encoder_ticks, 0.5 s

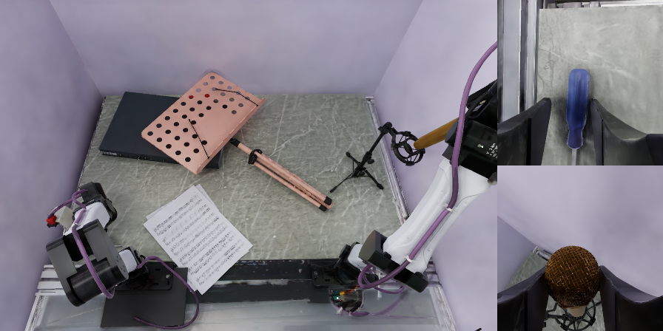R joints -35 74 121 -61 19 22, 220 -512 511, 56 -79 -24, -82 -50 -29, 47. L joints 30 69 22 -30 -45 -52, 95 475 24, -21 69 -69, 97 5 -25, 39. Camera -178 7 959, 51 -3 -86, -2 -100 2
1649,2895,3422,1355,2259,2298,47,2389,2832,2303,1704,1536,1459,39

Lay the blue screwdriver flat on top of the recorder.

1647,2890,3404,1372,2260,2309,3,2394,2833,2300,1730,1562,1487,0
